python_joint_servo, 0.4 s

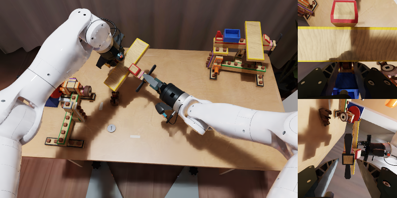R joints -2 -52 -46 -90 -18 17 -38, 533 -12 189, 63 77 -10, -24 32 92, 49. L joints -162 67 152 -58 26 -6 -77, 618 112 187, 30 -18 -93, -76 55 -35, 31. Camera 105 -46 829, 47 3 -88, 7 -100 0
right.servo_j([-0.030, -0.913, -0.797, -1.571, -0.313, 0.298, -0.665])
right.gripper.move(0.049)
left.servo_j([-2.819, 1.164, 2.660, -1.016, 0.448, -0.097, -1.337])
left.gripper.move(0.031)

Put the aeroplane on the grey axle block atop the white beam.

right.servo_j([-0.013, -0.869, -0.817, -1.614, -0.335, 0.303, -0.674])
left.servo_j([-2.819, 1.164, 2.660, -1.013, 0.447, -0.099, -1.337])
left.gripper.move(0.000)
